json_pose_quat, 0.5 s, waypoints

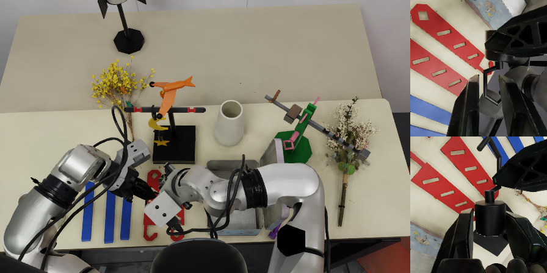R 251 73 125, 27 40 -88, 61 63 47, 26. L 243 109 123, -14 -62 -77, -71 -48 52, 16. Camera -9 -3 864, 46 -2 -89, -5 -100 -1
{"right": {"position": [0.251, 0.073, 0.125], "rotation": [0.053, 0.355, 0.901, 0.242], "gripper": 0.026}, "left": {"position": [0.243, 0.109, 0.123], "rotation": [0.333, 0.857, -0.387, 0.066], "gripper": 0.016}}

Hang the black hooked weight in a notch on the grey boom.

{"right": {"position": [0.254, 0.061, 0.142], "rotation": [-0.008, 0.401, 0.866, 0.299], "gripper": 0.000}, "left": {"position": [0.249, 0.133, 0.147], "rotation": [0.305, 0.854, -0.416, 0.071]}}
